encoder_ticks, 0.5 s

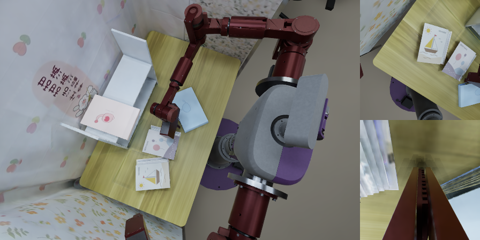R joints -14 97 -4 -79 -85 -89 -104, 327 9 22, -31 -4 -95, 16 -99 -1, 0. L joints 79 -107 94 115 -21 64 -28, 276 417 423, 27 -2 -96, 62 -76 19, 92. Camera 243 190 1043, 8 -21 -97, -93 -36 0
1894,3152,2005,1154,1078,1034,868,0,2945,829,3113,3353,1810,2772,1727,92

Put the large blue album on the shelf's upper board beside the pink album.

1894,3127,1997,1095,1077,1045,900,0,2941,828,3112,3357,1808,2772,1727,92
